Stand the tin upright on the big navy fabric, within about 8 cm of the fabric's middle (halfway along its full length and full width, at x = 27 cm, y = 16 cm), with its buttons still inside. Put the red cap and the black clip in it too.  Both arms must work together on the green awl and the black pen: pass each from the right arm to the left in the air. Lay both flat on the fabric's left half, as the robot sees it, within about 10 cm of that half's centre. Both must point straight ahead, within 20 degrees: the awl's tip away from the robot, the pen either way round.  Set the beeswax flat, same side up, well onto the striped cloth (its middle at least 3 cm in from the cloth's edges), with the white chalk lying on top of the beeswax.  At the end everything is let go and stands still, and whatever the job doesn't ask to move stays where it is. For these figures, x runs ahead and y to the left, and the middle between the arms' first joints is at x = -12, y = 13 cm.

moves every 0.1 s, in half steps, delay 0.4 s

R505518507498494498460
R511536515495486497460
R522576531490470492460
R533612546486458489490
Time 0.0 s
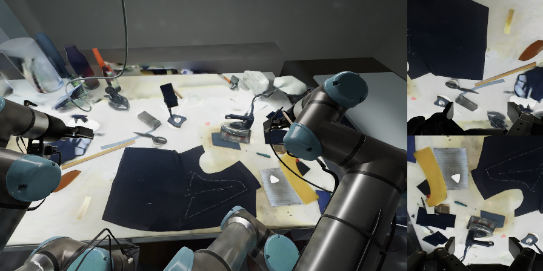C550 R564625361494589545400497492087 L383621351496587549400499495087

R543644558483446484463
R549668568479436481478
R552682573478432481489
R553690575476428478489
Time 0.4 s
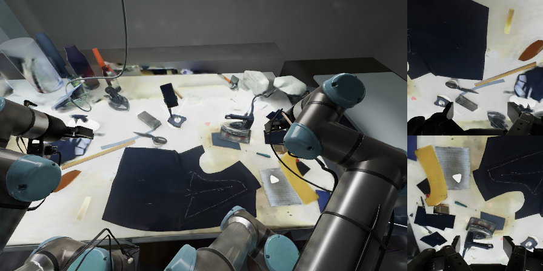C550 R566630364492590543401499485058 L383621351496587549400499495087

R555694575476426478500
R555696575476426478500
R555698575476426478500
R555698575476426478500
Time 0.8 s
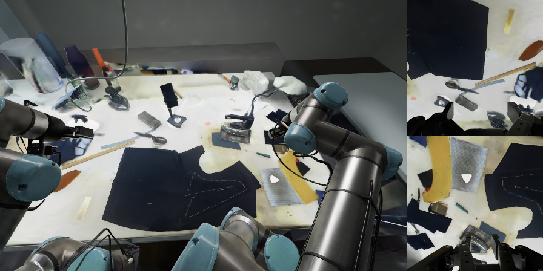C550 R572650372490594532409504460035 L383621351496587549400499495087

R555698577476426478500
R557698578474424478500
R554688573476426478500
R551682568476428480500
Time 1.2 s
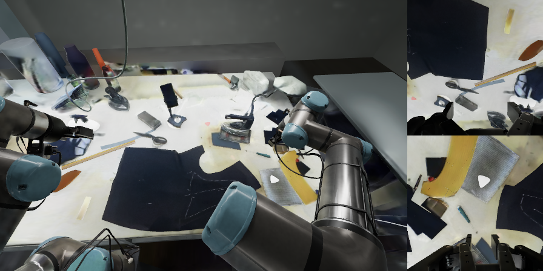C550 R579673381490598519426506433036 L383621351496587549400499495087

R541660556481442484500
R532638544486456489500
R522616531491472492500
R516598522495484495500
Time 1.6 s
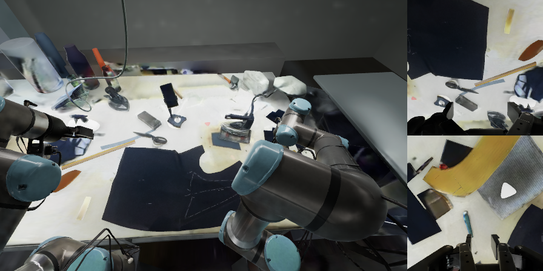C550 R586697390495600507450504413036 L383621351496587549400499495087

R509570514497492497500
R505546507
R502526502
R500514502
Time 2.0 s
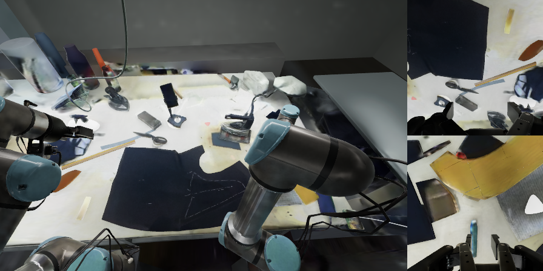C550 R590713395499600501466500406036 L383621351496587549400499495087

R500508500
R500504500
hold
hold
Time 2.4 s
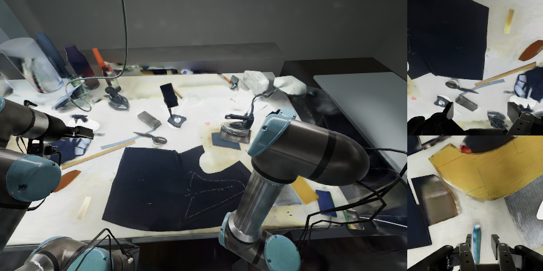C550 R591718396500600500468500405036 L383621351496587549400499495087

hold
hold
R501502506500504500500
R503506513500508500500
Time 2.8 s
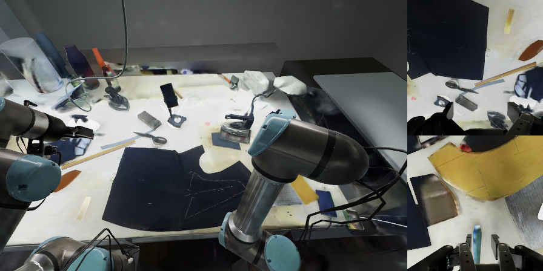C550 R590719396500600500468500405036 L383621351496587549400499495087

R503514513500508500500
R503520513502506500500
R504518509
R503512507
R502508502
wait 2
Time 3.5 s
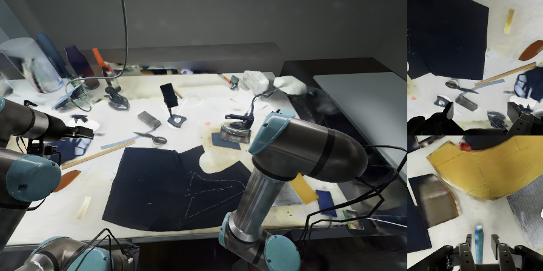C550 R591720397500600500465500406036 L383621351496587549400499495087

hold
hold
hold
R500502500
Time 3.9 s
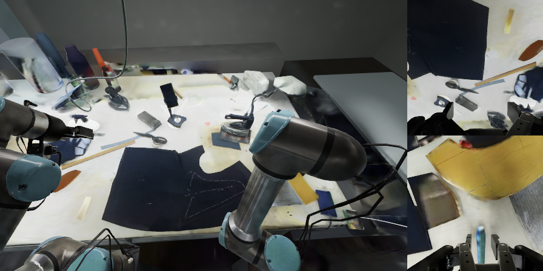C550 R591721398500600500465500406036 L383621351496587549400499495087

hold
R500504500
R500506500
R500508500
R500508500
R500508500
R500508500
R500508500
R500508500
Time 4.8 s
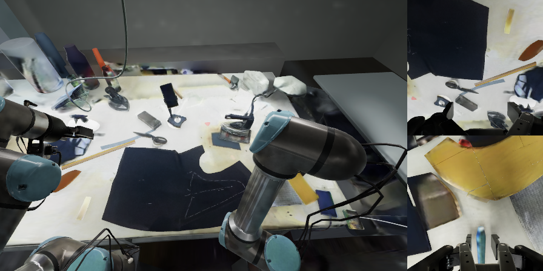C550 R591722398500600500465500406036 L383621351496587549400499495087

R500508500
R500508500
R500508500
R500508500
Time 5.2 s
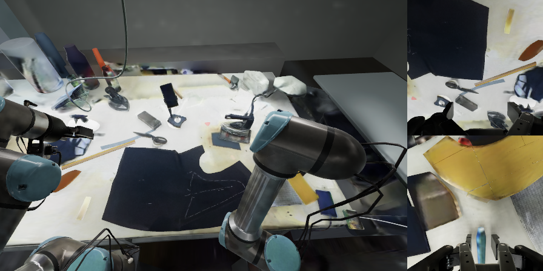C550 R591723398500600500465500406036 L383621351496587549400499495087

R500508500
R500508500
R500508500
R500508500
